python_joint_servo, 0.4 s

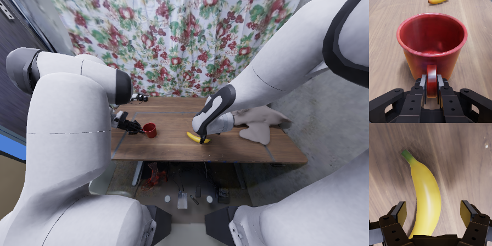R joints 9 12 11 -148 7 162 75, 426 -83 63, 2 9 -100, -96 28 0, 66. L joints -1 46 35 -109 -67 90 115, 501 354 49, 2 -82 -57, -100 -3 0, 12. Camera 9 33 641, 70 1 -72, 1 -100 0
right.servo_j([0.160, 0.203, 0.190, -2.578, 0.118, 2.828, 1.310])
right.gripper.move(0.066)
left.servo_j([-0.010, 0.794, 0.610, -1.897, -1.165, 1.574, 2.015])
left.gripper.move(0.012)

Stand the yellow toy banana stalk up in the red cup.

right.servo_j([0.187, 0.314, 0.159, -2.532, 0.080, 2.892, 1.347])
left.gripper.move(0.000)
